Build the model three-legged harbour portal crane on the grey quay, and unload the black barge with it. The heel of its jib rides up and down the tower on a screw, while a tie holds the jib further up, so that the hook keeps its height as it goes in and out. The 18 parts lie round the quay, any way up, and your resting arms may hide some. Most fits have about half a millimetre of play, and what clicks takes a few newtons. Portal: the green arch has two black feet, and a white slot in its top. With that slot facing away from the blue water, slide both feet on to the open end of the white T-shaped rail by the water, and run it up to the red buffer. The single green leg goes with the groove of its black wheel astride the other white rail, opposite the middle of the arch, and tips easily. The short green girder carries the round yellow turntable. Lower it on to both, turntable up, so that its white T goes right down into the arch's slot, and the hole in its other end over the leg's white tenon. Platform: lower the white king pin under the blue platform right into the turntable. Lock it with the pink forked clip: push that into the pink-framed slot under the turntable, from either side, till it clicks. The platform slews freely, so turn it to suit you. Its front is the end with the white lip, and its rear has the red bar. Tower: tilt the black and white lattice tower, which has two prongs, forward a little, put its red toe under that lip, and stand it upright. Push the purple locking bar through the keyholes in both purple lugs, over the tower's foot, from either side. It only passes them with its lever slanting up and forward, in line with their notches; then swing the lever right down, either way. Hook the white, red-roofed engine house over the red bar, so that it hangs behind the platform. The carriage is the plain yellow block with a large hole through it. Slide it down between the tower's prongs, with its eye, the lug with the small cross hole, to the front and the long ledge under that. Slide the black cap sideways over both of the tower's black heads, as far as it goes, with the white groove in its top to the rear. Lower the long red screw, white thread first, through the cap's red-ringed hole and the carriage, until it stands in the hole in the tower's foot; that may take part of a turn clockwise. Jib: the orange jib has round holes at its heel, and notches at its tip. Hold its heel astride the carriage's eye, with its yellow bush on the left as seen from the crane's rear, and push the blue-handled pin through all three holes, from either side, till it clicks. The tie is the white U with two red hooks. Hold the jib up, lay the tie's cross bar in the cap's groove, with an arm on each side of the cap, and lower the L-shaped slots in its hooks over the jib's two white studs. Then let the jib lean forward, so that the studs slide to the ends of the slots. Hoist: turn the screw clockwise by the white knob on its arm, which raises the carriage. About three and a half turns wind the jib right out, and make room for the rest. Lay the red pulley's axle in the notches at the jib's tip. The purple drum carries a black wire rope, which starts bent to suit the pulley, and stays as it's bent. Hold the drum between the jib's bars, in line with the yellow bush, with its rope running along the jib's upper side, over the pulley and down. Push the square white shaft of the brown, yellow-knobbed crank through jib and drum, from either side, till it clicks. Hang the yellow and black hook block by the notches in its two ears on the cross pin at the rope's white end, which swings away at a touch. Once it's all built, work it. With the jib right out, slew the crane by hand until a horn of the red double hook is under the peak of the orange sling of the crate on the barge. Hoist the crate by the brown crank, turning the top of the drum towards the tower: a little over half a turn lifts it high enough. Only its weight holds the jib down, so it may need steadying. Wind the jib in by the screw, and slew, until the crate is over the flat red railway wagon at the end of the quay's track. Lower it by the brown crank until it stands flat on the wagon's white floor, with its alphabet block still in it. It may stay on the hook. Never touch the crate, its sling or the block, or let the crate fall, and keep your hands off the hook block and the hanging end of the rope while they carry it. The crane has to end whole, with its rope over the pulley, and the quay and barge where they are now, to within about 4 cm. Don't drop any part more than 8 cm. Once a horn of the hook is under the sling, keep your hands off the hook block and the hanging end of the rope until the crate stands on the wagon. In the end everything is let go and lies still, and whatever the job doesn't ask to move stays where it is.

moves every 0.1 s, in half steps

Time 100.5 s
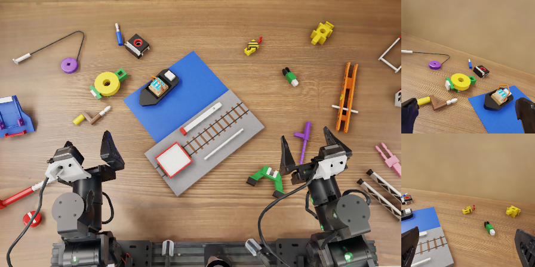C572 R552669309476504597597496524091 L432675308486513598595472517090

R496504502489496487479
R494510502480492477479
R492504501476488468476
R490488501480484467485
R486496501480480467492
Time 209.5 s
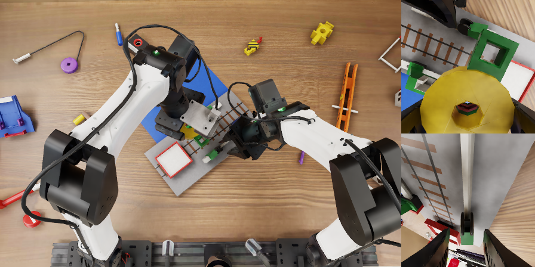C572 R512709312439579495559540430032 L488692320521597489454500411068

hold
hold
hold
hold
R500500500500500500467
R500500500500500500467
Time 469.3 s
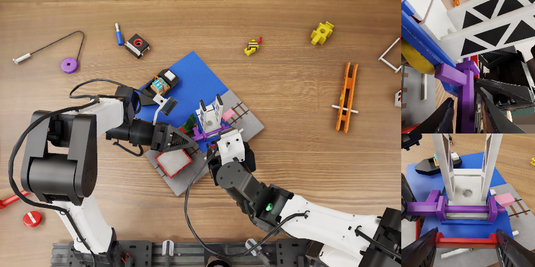C572 R507694311465550579592501540054 L490695310597521485516407467023

L467494516508498499500
L466494526520500499500
L472494524522502500500
L477498520522504502500
L479500519520502501500
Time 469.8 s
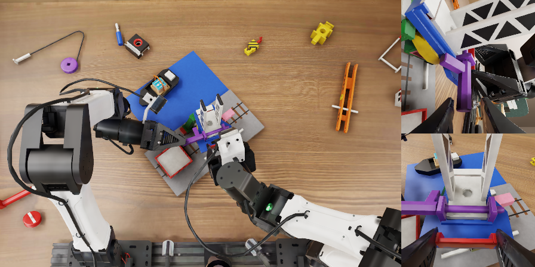C572 R507694311465550579592501540054 L485693311597520487515406468023

L479500517518502503500
L477500516514502503500
L479502515512504505500
L485506513514504505500
L489506511514504505500
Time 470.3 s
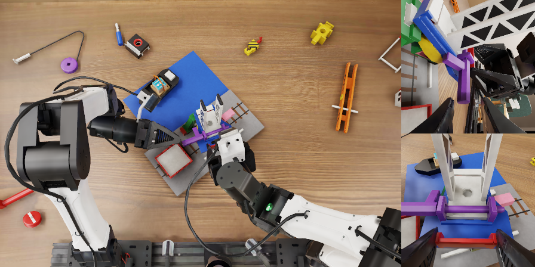C572 R507694311465550579592501540054 L482693312597520488515407466023

L493504510510504505500
L493504510508504505500
L493504512508504505500
L493504512508502503500
L495504508
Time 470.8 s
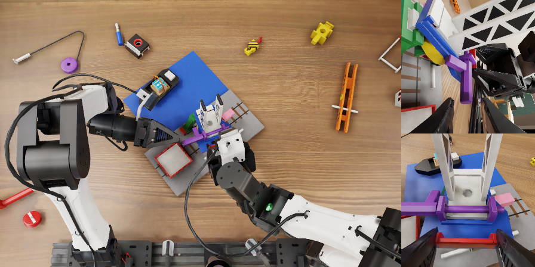C572 R507694311465550579592501540054 L481693313597521488515409462023

L498504502
hold
hold
R504500500502494500500
R506500500502486500500
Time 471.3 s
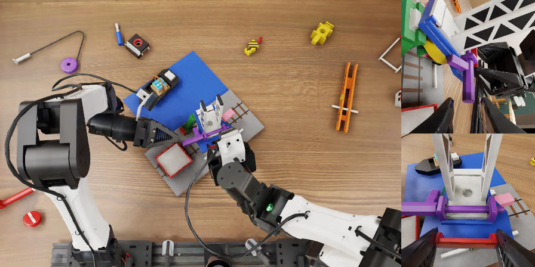C572 R508694311464550579591501541054 L481693313597522487515409461023

R508500501502480500500
R508500503502478500500
R504502500500482498500
R500502500500488498500
R498502498500494498500
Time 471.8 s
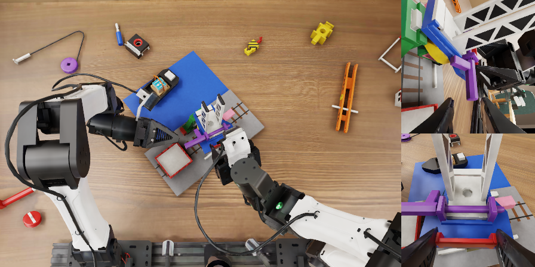C572 R509694312457549576588501548054 L481693313597522487515409461023

R500500500
hold
R500500500500498500514
R502500500500502500511
R500496502502502502505
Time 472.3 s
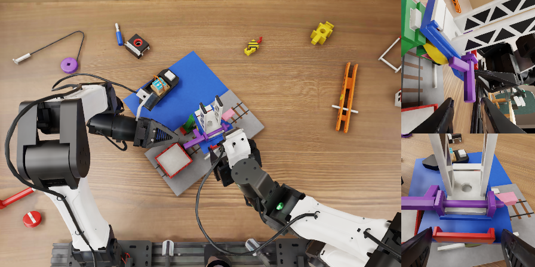C572 R509695311457550575587501549065 L481693313597522487515409461023

R498490504
R498492504
R498492504
R498492504
R498492504
R498494504
R498494504
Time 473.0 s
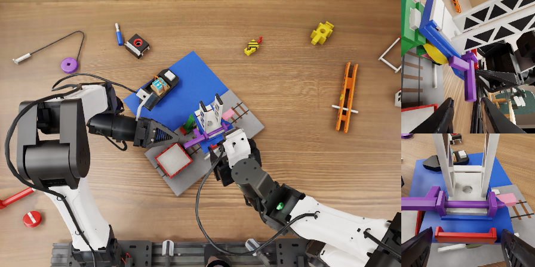C572 R509695311457550575587501549065 L481693313597522487515409461023

R500494504
R500496502
R500496502
R500496502
hold
hold
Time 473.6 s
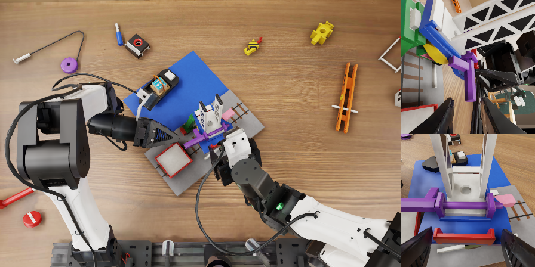C572 R509695312457549576587501549065 L481693313597522487515409461023

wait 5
R503492490
R508486478
R523472462500502500500
R534466446
R541472489496516502500
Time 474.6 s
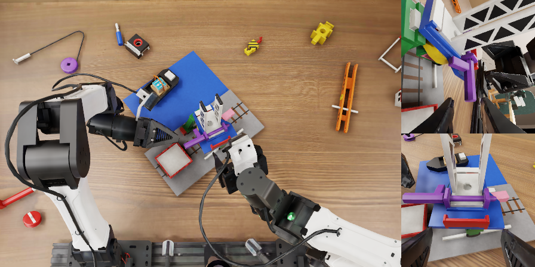C572 R513689306457549576588501548065 L481693313597522487515409461023

R543482537494528504500
R538496557490530501500
R537488569492532505500
R539488571492530505500
R539492567490528505500
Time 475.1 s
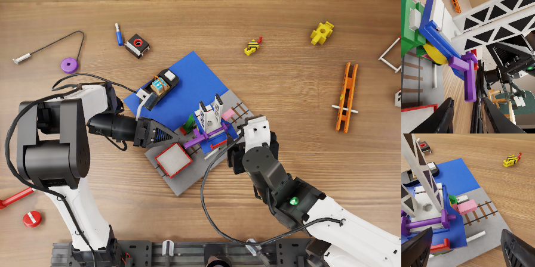C572 R522687317474552581596505528065 L481693313597522487515409461023

R542494563490526505500
R542494563489526507500
R542496563489526507500
R546498561489524509500
R552500560489524509500
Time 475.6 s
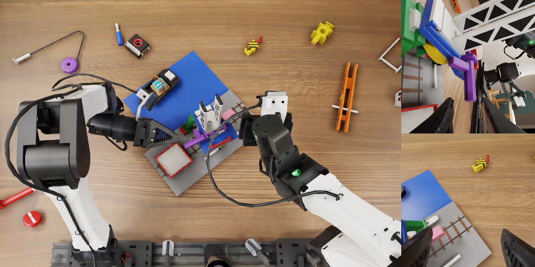C572 R532685331490555583599509506065 L481693313597522487515409461023

R554500560489524509500
R556502556489524509500
R558502554491524509500
R562504553491524509500
R540506535493516508500
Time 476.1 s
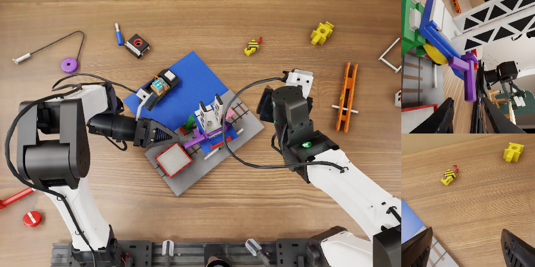C572 R546685342504558581598513485065 L481693313597522487515409461023

R542506537493514510500
R547508543491516509500
R562506555491520509500
R540506537493512508500
R537508539495510508500
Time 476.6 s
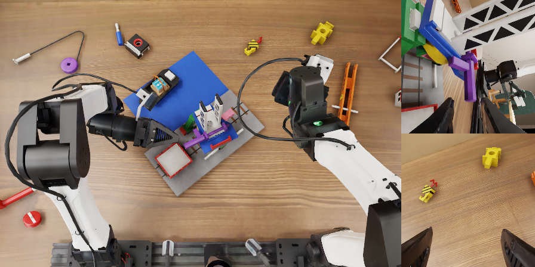C572 R557685350513561579594517472065 L481693313597522487515409461023

R541508549493512508500
R554510562493516510500
R535508545493510508500
R533510544495508508500
R536512553495508508500
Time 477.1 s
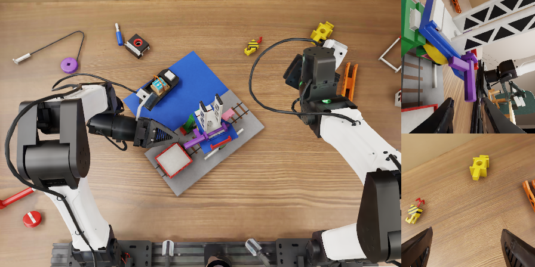C572 R565686360519562576590519462065 L481693313597522487515409461023

R548516562493512508500
R535516545494508506500
R530516536496506506500
R526516530496504506500
R530518530496504506500
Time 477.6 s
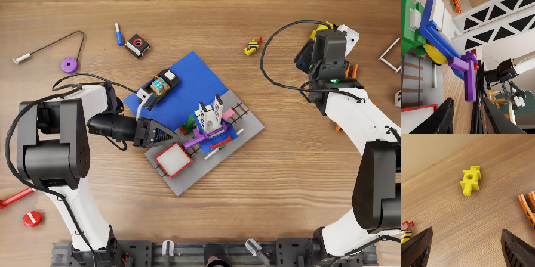C572 R573687369523563574587521455065 L481693313597522487515409461023

R526518524496504506500
R521518521496502506500
R515516519496502506500
R513514517496500504500
R513516515494500504500
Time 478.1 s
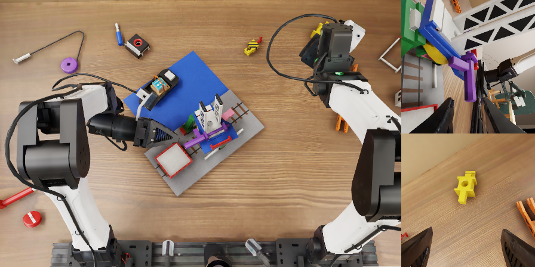C572 R577688373525564573585522452065 L481693313597522487515409461023

R515516513494500504500
R515516513496500504500
R509514511
R506514506
R504510506
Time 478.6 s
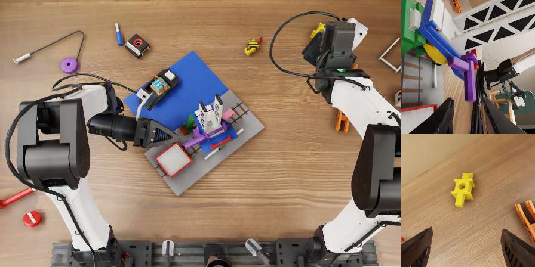C572 R579689374525564572584522451065 L481693313597522487515409461023

R502512504
R504510506
R502510504
R502510502
R500508500
R500504500
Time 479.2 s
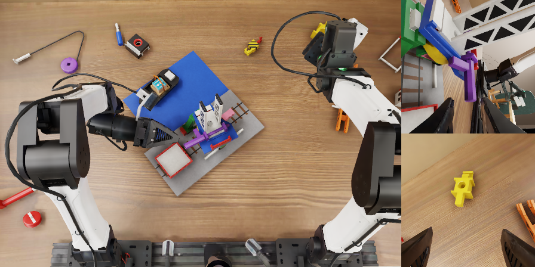C572 R579690375524565572584523452065 L481693313597522487515409461023

hold
hold
hold
R494520522492506495495
R489542541487512491495
R486554553485516487490
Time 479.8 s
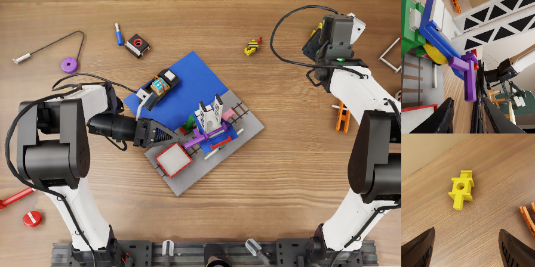C572 R579694380526569567584519448059 L481693313597522487515409461023

R485544537489516485490
R484532529493514485490
R490522523495514486490
R490524521495514486490
R489526515495512486492
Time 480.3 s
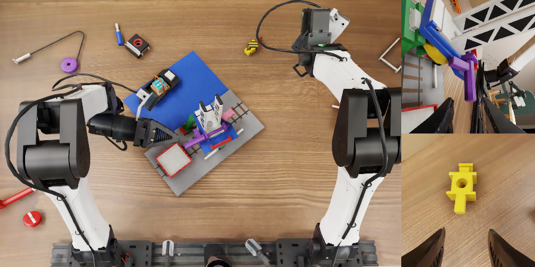C572 R577703386535572560581509442040 L481693313597522487515409461023

R489522511497510488500
R489514507499508490500
R491510507499508490500
R491510507499508490500
R489512507499506490500
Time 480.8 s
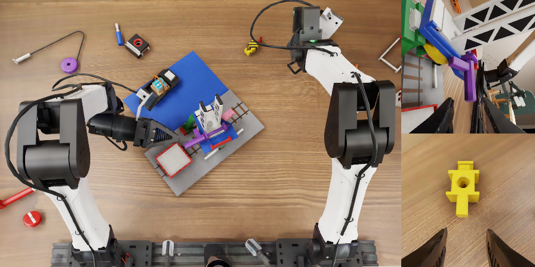C572 R576706389540572557579504439037 L481693313597522487515409461023

R488514505497506492500
R488510501499504492500
R490504499500504494500
R490500497500504494500
R492500499
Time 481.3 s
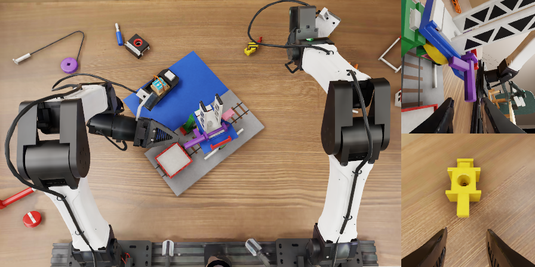C572 R576707389542572555578502438037 L481693313597522487515409461023

R490500499
R490502497
R492502497
R496502498
hold
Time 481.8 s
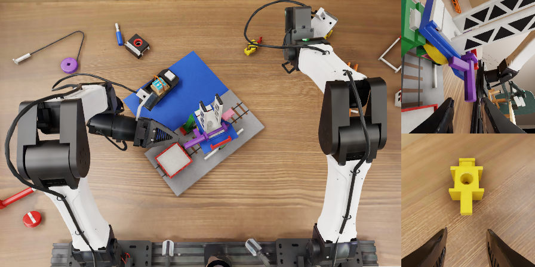C572 R575708389544571555578501437037 L481693313597522487515409461023

hold
hold
R509512509
R517522515
R521526518
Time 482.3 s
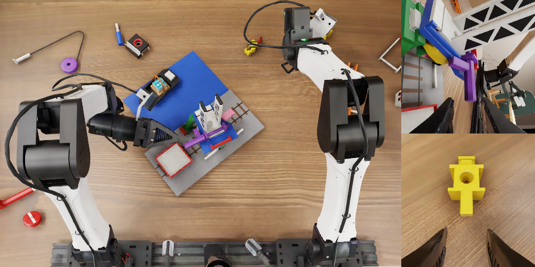C572 R575710390545571554577500437037 L481693313597522487515409461023

R517516513
R521508516
R523504520
R523506520
R519506513
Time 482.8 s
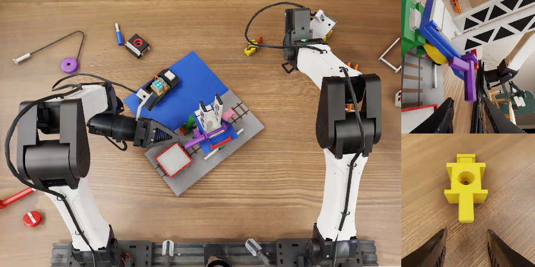C572 R577713392545571554577499436037 L481693313597522487515409461023

R517506513
R517506517
R517508519
R519508515
R515506511
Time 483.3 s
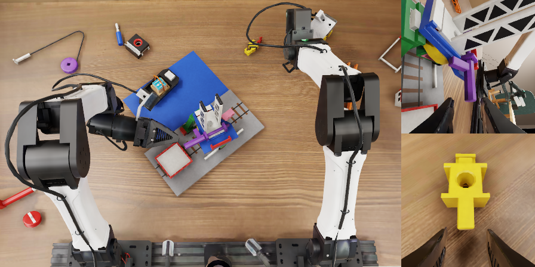C572 R578715393546571554577499436037 L481693313597522487515409461023

R513500511
R509498511
R509498509
R510498507
R510498507
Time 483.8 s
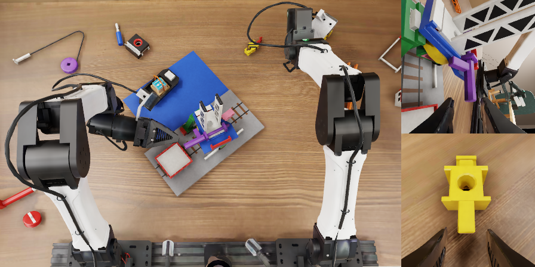C572 R578715394545571554577499436037 L481693314597522487515409461023

R510500505
R506500502
hold
hold
hold
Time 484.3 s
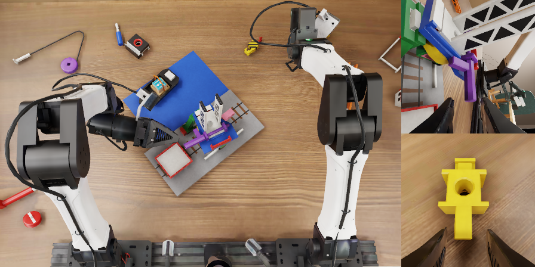C572 R579715394544571555578500437037 L481693314597522487515409461023

hold
R494500502
R488500503
R488500503
R488500503
R492502499
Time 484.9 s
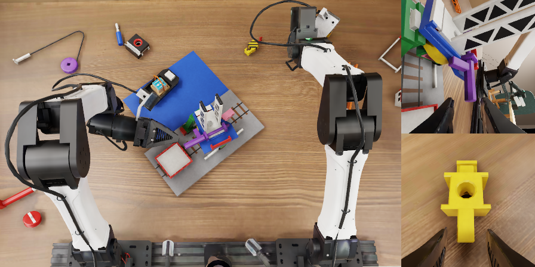C572 R579715395544571555578501437037 L481693314597522487515409461023

R492502497
R492502497
R492502497
R494502498
R494502500
R494500500
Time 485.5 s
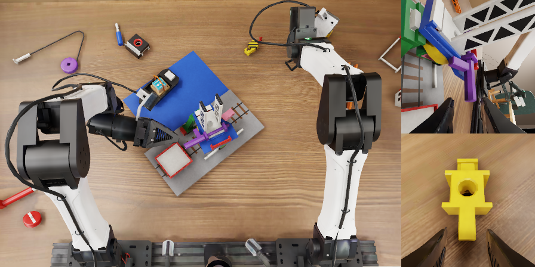C572 R579715395544571555578501437037 L481693314597522487515409461023

hold
hold
hold
hold
R502500500498500500463
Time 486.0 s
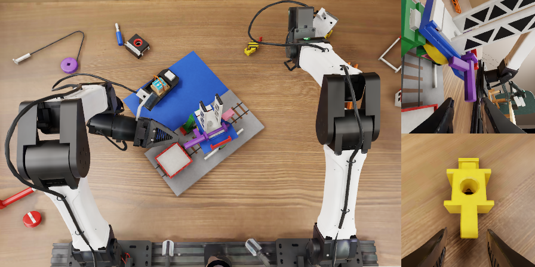C572 R578715395544571555578500437026 L481693314597522487515409461023

R502500500498500500463
R500500500500500502487
R502500500500498502487
R502500500500498500487
R500482500
R500466500
R502448500
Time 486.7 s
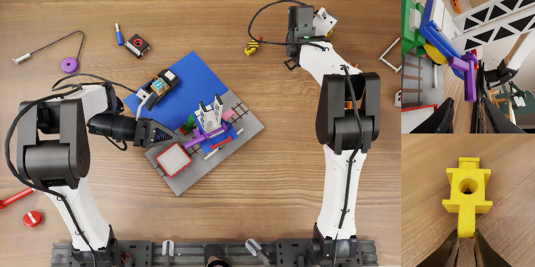C572 R578715395544572553577499437014 L481693314597522487515409461023

R502432502
R502434504
R499436508508500501490
R499438508510500501490
R501438510512500501490
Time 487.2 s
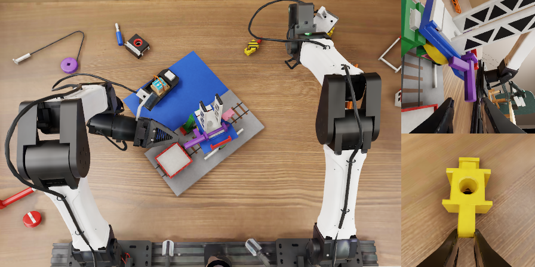C572 R578714394544574551577496437014 L481693314597522487515409461023

R501438510512500501490
R501440510512500501490
R501440510512500501490
R503444510512500501490
R503454508510502499490
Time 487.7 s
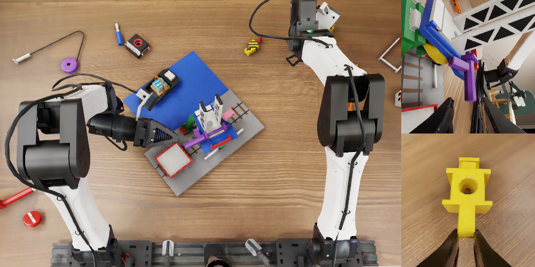C572 R578709395543573553578500437014 L481693314597522487515409461023

R504474504
R504496500
R504508498
R504508498
R504508498
R504508498
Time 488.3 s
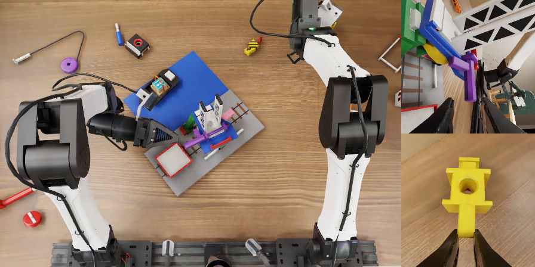C572 R578706395543572555578501437014 L481693314597522487515409461023

R502508498
R502508500
R500508500
R500510500
R500510500
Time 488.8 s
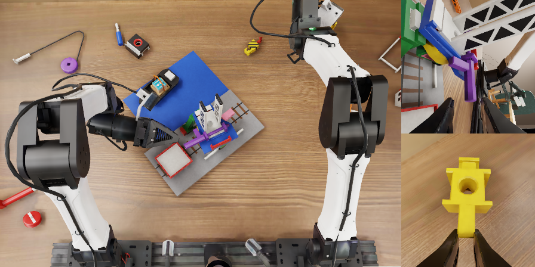C572 R578706395544571555578500437014 L481693314597522487515409461023

R500510500
R500510498
R500510498
R463482489498488502490 L501466510498494506500
R423452481496478502490 L505430520493488512500
R392424468498468502490 L507394521489482515500
R370386469504460504490 L505376514485476515500
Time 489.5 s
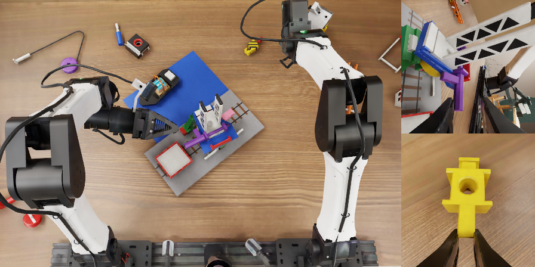C572 R569705391540574554583497444014 L481683318596526496522411459023

R405390483510470505490 L506418502481482511500
R415390476508470505490 L509426491474482506500
R417408458502470504490 L509426489474480506500
R408412437498464504490 L509400485478476502500
R391402432500460504490 L509384481480474501500
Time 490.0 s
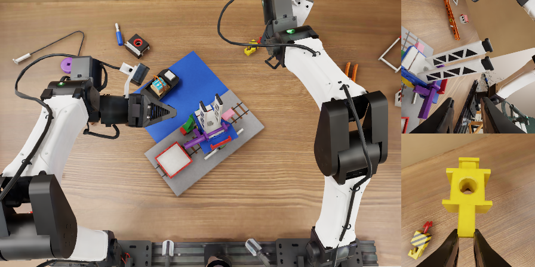C572 R552688384529573562592498460014 L481665320595529508530411467023

R394404436502460506490 L507424480478482498500
R410412442504464506490 L507468484478490500500
R430428443502468506490 L507498492484496503500
R453454455498478504490 L507500492492498503500
R453456451498476504490 L507500492
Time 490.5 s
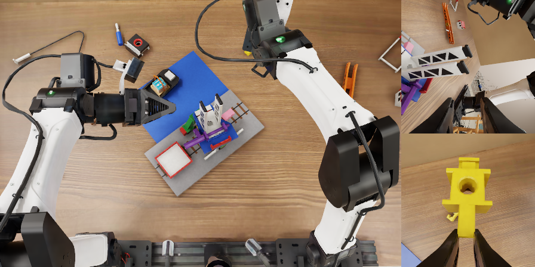C572 R537675375516573567597500477014 L481658319595529512531408477023

R446452442500474504490 L505498492
R439442432500470504490 L505498492
R448444448502474506490 L502496494
R450446444502474506490 L500496494
R452452436500472504490
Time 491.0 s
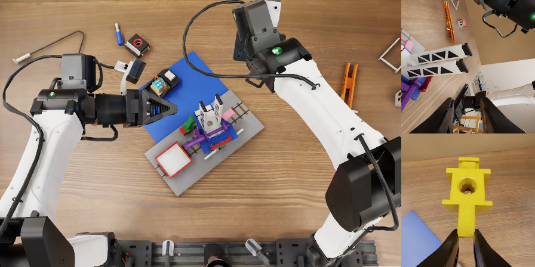C572 R529668366508572569599500489014 L482658318595530511532408477023

R447454424498470504490
R452458440500474506490
R456456437500472506490
R459458429500472504490
R456458417498468504490
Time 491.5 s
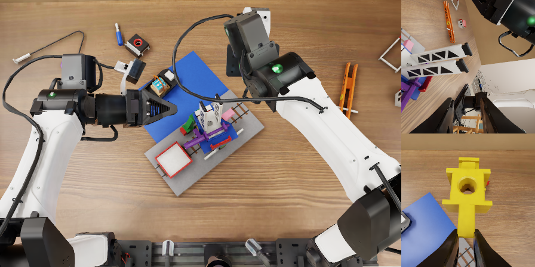C572 R522661354498573569600499503014 L482658318595530511532408477023

R458462435500472506490
R463464431500470506490
R467472422498470504490
R462474407498466502490
R467474428498470504490
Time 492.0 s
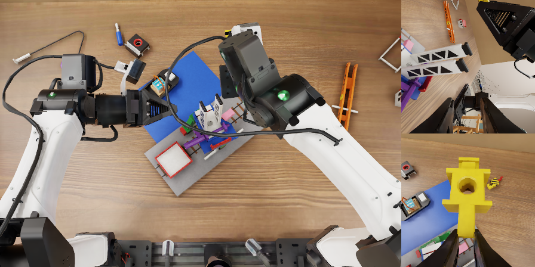C572 R516655341487572568598500519014 L482658318595530511532408477023

R469480426498470506490
R472492418498468504490
R469500406496464504490
R469496422496468504490
R477500432498472504490
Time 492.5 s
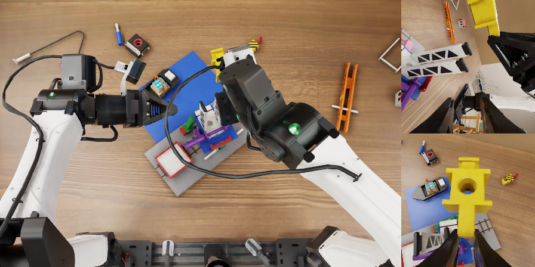C572 R512653328477571566594500533014 L482658318595530511532408477023

R482508441498474504490
R484512443496474504490
R479504450498476504490
R479500456498478506490
R481502461498480506490
